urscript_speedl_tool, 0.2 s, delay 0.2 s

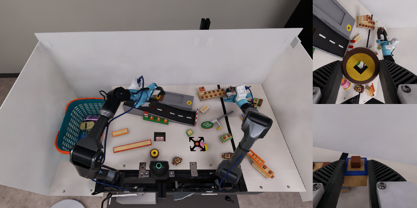R 479 935 734, -10 34 94, 98 -13 15, 31. L 0 721 526, 71 58 40, 57 -80 16, 51. Camera 1006, -2 83 56, 100 2 0

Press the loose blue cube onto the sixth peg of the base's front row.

speedl(in_tool([-0.015, -0.023, 0.009, 0.10, 0.06, 0.10]), a=5) # right
rq_move(255) # right
speedl(in_tool([0.000, 0.000, 0.000, 0.00, 0.00, 0.00]), a=5) # left
rq_move(225) # left
